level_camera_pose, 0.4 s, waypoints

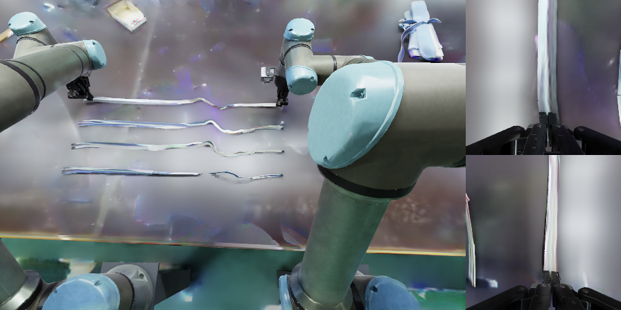R 179 742 559, 0 100 0, 4 0 100, 4. L -557 743 586, 0 100 0, -4 0 -100, 4. Camera 765, 0 91 42, 100 0 0
R545686390500600500504500600004 L361686397500600500496500400004

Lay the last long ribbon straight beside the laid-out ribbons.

R545686390500600500504500600003 L361686397500600500496500400003
